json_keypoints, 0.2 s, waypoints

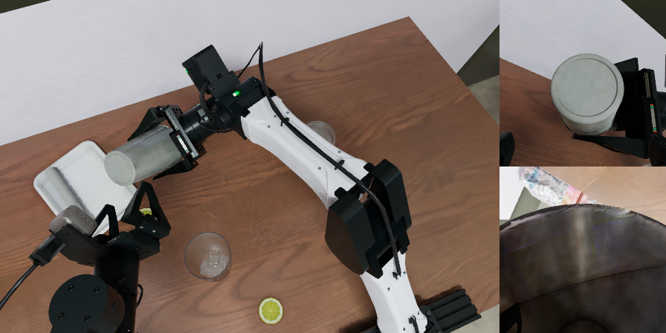R 459 65 235, -6 95 -31, -87 -20 -45, 76. L 367 111 280, 95 -25 -19, -10 -81 57, 90. Camera 155 -14 760, 38 -14 -91, -37 -93 0
{"right": {"points": [465.9, -49.0, 273.1, 501.0, 74.4, 257.2, 417.2, 55.0, 213.7]}, "left": {"points": [253.3, 141.0, 302.0, 361.7, 66.4, 311.3, 372.8, 155.5, 248.2]}}

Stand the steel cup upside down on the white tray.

{"right": {"points": [465.9, -49.0, 273.3, 498.2, 73.8, 256.0, 420.2, 55.7, 215.4]}, "left": {"points": [274.8, 139.1, 310.4, 383.2, 65.0, 325.0, 396.2, 153.9, 260.4]}}
